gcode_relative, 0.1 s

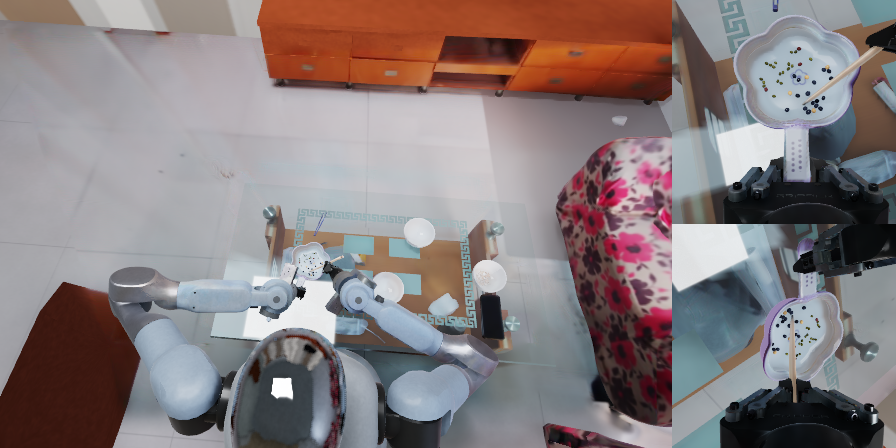R 425 -4 93, 56 34 -76, 26 80 55, 5. L 348 92 24, 33 -10 -94, -29 -96 0, 28. Camera 46 -43 1226, 43 1 -90, 8 -100 2

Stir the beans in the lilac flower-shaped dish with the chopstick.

T1 G91 G1 X7.5 Y-8.4 Z-0.3 A0.0 B0.1 C0.1 S0.0
T2 G91 G1 X0.0 Y0.0 Z0.0 A0.0 B0.0 C0.0 S0.0
